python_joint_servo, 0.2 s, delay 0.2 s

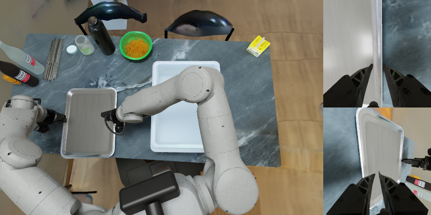R joints -167 82 135 -98 16 7 9, 383 151 84, 19 58 -79, 27 75 61, 16. L joints 171 60 -97 -48 67 -38 45, 474 402 38, -5 -11 -99, 32 94 -12, 32. Camera 141 -61 970, 23 -7 -97, -33 -94 -2
right.servo_j([-2.909, 1.435, 2.362, -1.713, 0.286, 0.123, 0.158])
right.gripper.move(0.016)
left.servo_j([2.977, 1.041, -1.694, -0.843, 1.167, -0.660, 0.782])
left.gripper.move(0.032)

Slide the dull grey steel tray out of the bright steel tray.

right.servo_j([-2.922, 1.517, 2.319, -1.638, 0.322, 0.104, 0.144])
right.gripper.move(0.015)
left.servo_j([2.842, 1.038, -1.681, -1.023, 1.124, -0.672, 0.567])
